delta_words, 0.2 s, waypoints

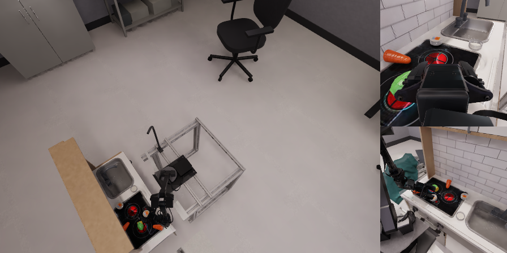R -264 1303 152, -86 34 37, 40 1 92, 55. Camera 1350, 0 87 49, 100 0 0

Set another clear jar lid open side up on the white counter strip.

R right 3 down 1 near 1 tipaway 1 ccw 1 tipright 1 open 1
